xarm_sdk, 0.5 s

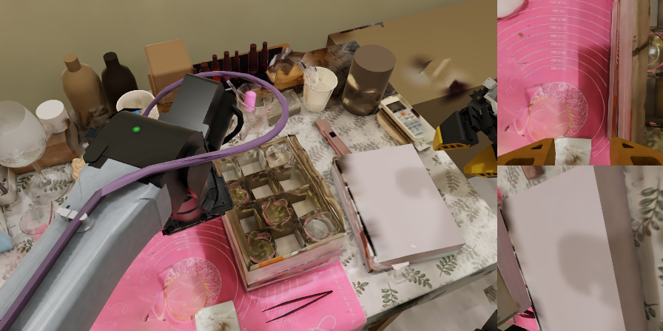R 316 -397 116, 27 55 -79, -29 -73 -61, 92. L 306 70 194, 34 -4 -94, 5 -100 6, 26. Camera 14 77 693, 55 -17 -82, -30 -95 0
right.set_servo_cartesian([315.9, -396.8, 115.7, -142.1, -2.0, -23.1])
right.set_gripper_position(841)
left.set_servo_cartesian([305.9, 70.0, 194.3, 176.3, -19.6, 4.0])
left.set_gripper_position(240)

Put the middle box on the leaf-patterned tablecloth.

right.set_servo_cartesian([305.4, -394.3, 127.0, -142.0, 0.2, -23.5])
right.set_gripper_position(843)
left.set_servo_cartesian([297.1, 78.0, 199.6, 177.7, -18.1, 3.1])
left.set_gripper_position(243)
